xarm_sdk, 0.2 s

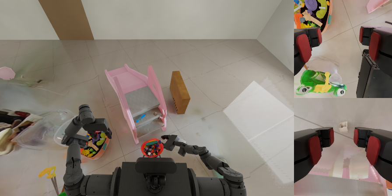R 550 -120 28, 41 45 -80, -80 60 -7, 64. L 384 441 520, 1 2 -100, 1 -100 -2, 106. Camera -65 25 1623, 63 2 -77, 2 -100 -1
right.set_servo_cartesian([549.5, -120.0, 27.9, -174.9, 36.9, -123.8])
right.set_gripper_position(515)
left.set_servo_cartesian([384.5, 440.6, 520.3, -179.1, -0.6, 0.4])
left.set_gripper_position(850)

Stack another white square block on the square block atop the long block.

right.set_gripper_position(485)
left.set_servo_cartesian([384.6, 440.5, 520.5, -179.2, -0.6, 0.4])
